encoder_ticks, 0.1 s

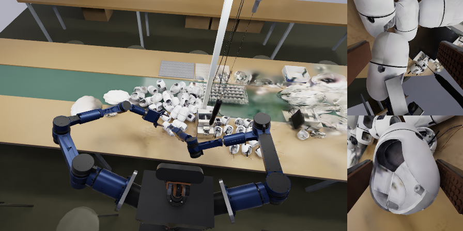R joints -5 78 -98 -144 -62 -23, 448 55 134, 56 37 -74, -41 -66 -64, 68. L joints 15 38 -84 32 -34 128, 510 107 153, 14 -74 -66, 68 -42 61, 73. Camera -183 19 1285, 55 3 -83, 9 -100 3
1986,2934,932,414,1342,1782,68,2220,2479,1094,2412,1658,3499,73

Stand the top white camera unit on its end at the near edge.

2000,2953,938,449,1328,1854,58,2227,2481,1102,2416,1675,3403,75
